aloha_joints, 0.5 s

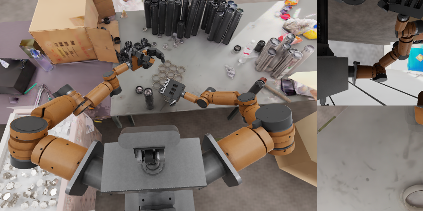R joints 142 -70 -1 50 -93 -28 -36, 512 -126 28, 11 -18 -98, -95 -32 -5, 87, tips -93 -67 155, -130 -156 153, -106 -176 150, -37 -90 43, -19 -109 35. L joints -140 -84 -60 34 -145 -22 -151, 581 -36 368, -70 -69 18, 44 -62 -65, 79, tips -95 69 154, -123 149 152, -99 169 151, -37 91 43, -18 109 35. Camera -181 -25 1251, 45 -1 -89, -5 -100 -2
[-2.448, -1.469, -1.048, 0.586, -2.530, -0.388, -2.644, 0.52, -0.095, 0.069, 0.154, -0.123, 0.149, 0.152, -0.099, 0.169, 0.151, -0.037, 0.091, 0.043, -0.018, 0.109, 0.035, 2.485, -1.221, -0.021, 0.870, -1.621, -0.483, -0.628, 0.58, -0.093, -0.067, 0.155, -0.130, -0.156, 0.153, -0.106, -0.176, 0.150, -0.037, -0.090, 0.043, -0.019, -0.109, 0.035]

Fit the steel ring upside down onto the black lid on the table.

[-2.448, -1.469, -1.048, 0.586, -2.530, -0.388, -2.644, 0.51, -0.095, 0.069, 0.154, -0.123, 0.149, 0.152, -0.099, 0.169, 0.151, -0.037, 0.091, 0.042, -0.019, 0.109, 0.035, 2.486, -1.229, -0.035, 0.851, -1.633, -0.494, -0.605, 0.57, -0.092, -0.067, 0.155, -0.129, -0.156, 0.153, -0.106, -0.177, 0.150, -0.037, -0.090, 0.043, -0.019, -0.109, 0.035]
